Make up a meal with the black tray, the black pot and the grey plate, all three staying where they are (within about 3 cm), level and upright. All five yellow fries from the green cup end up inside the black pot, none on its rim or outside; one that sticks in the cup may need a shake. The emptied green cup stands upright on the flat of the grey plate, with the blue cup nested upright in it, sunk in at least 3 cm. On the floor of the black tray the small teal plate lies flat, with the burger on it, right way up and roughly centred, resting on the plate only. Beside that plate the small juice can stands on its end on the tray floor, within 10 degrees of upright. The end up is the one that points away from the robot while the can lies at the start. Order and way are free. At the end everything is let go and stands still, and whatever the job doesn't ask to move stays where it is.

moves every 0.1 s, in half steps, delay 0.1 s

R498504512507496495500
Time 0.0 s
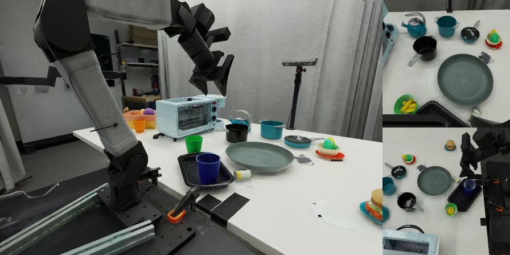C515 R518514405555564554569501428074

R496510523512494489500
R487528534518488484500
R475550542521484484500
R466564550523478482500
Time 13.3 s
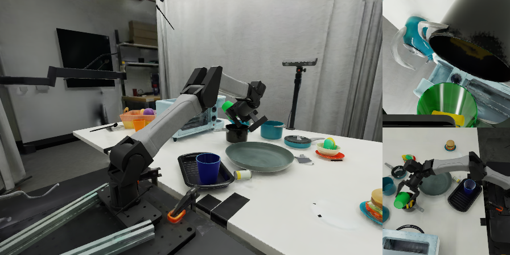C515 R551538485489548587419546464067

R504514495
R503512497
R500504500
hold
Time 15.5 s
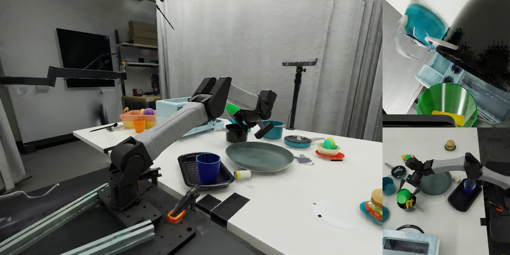C515 R555538479476530592422551464067

R519500495506502490500
R526514491505502491500
R503470503505502491500
R476424514505502494500
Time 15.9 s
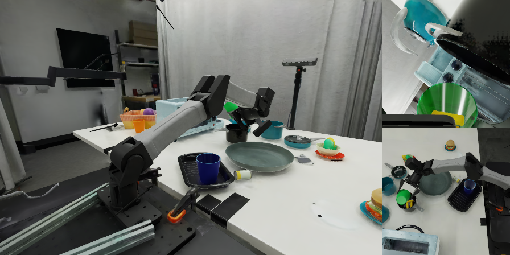C515 R554536480476530592423552463067

R481440510505500494500
R493458505505500491500
R509474502507502488500
R519486495507502488500
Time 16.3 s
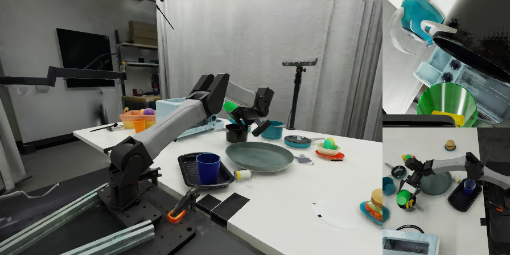C515 R552536481475530592422550462067

R518496497506502490500
R519502495506502490500
R519512495505502491500
R519516495505500491500
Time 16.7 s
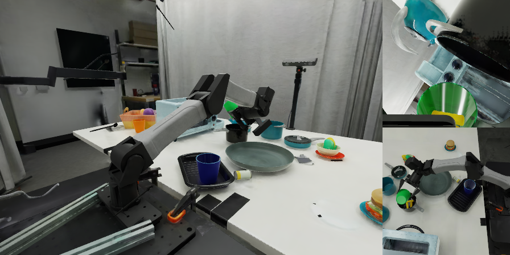C515 R553535480476530592423551463067

R513500497505500491500
R508480499505500491500
R503474500504500493500
R503474500504500493500
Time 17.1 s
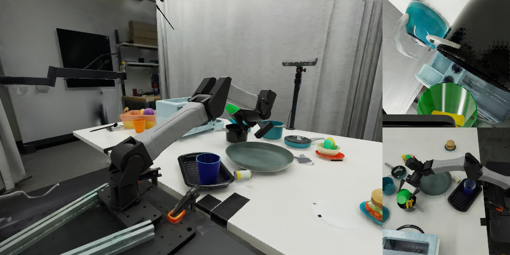C515 R555538480477530593422552464067

R503476500504500493500
R503476500504500493500
R503476500504500493500
R503478500505500494500
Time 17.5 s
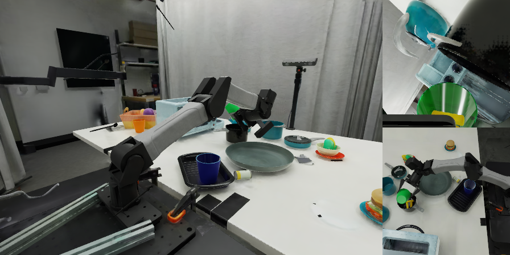C515 R555537480477530593423552464067

R503484500504500495500
R503488500
R501488498
R501488498
R501490498
R501490498
R500490500
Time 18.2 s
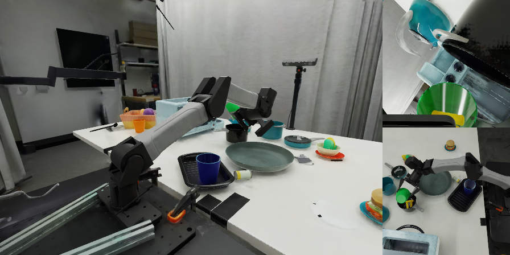C515 R555536480477529593424554464067

R500492500
R499492502
R497492500
R497494500
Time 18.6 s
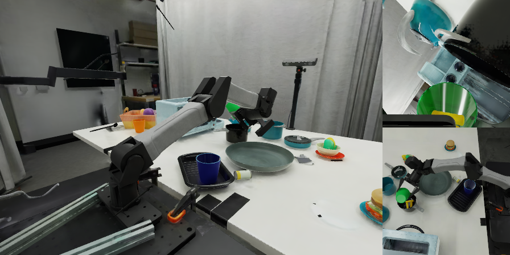C515 R555536480477529593424554465067

R497494500
R497496500
hold
R498504499
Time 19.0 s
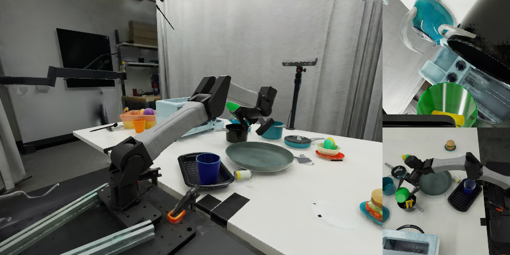C515 R555534480478528593425556465067

R500506500
R500508500
R500506500
R500506500
R481490505508492496500
R462472508518484491500
R445464509522478490500
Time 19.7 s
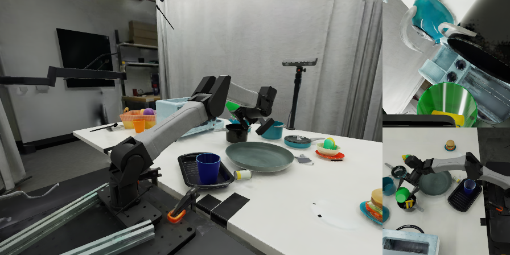C515 R555534479476527593425556465067

R433456512523476491500
R465470495519480493500
R501488474514488493500
R541510454507496495500
